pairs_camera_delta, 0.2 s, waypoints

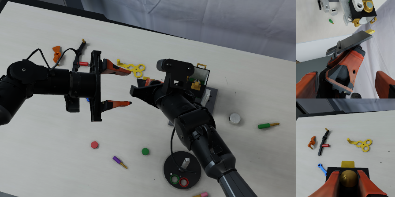R 13 -36 727, -35 -40 85, 90 12 43, 20. L -57 -25 682, 88 5 47, -4 -98 18, 68. Camera 895, 0 -42 -91

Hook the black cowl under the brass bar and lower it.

R: position x=+26 y=-13 z=+21 rotation rx=-3.3 ry=+6.6 rz=+0.3 grip=-20 | L: position x=-5 y=-8 z=+47 rotation rx=-0.9 ry=-1.1 rz=-2.7 grip=+1
